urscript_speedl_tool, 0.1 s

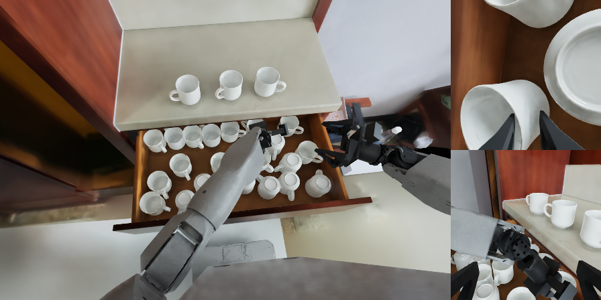R 282 567 291, -93 0 36, 36 0 93, 88. L 152 822 439, 19 81 55, 28 50 -82, 22. Base. Head -6 66. Camera 897, 0 91 40, 100 0 0

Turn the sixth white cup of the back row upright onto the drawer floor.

speedl(in_tool([0.000, 0.000, 0.000, 0.00, 0.00, 0.00]), a=5) # right
rq_move(1) # right
speedl(in_tool([-0.003, -0.040, -0.004, 0.05, -0.01, 0.02]), a=5) # left
rq_move(188) # left
set_base([0.000, 0.000, 0.00])
set_head([0.00, 0.00])
